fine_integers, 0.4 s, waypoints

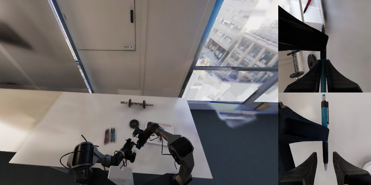R 202 -26 73, -26 41 -87, 87 -29 -39, 30. L 207 20 68, 71 -44 -55, -51 20 -83, 9. Camera -100 -42 952, 71 4 -71, 6 -100 1
20241,-2632,7335,-21853,-14735,-199,3006,20710,1970,6780,-12916,20748,-11864,907

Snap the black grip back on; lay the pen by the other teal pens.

20669,-3069,8259,-21940,-14684,-332,2984,21344,2874,6694,-13637,20539,-11700,0
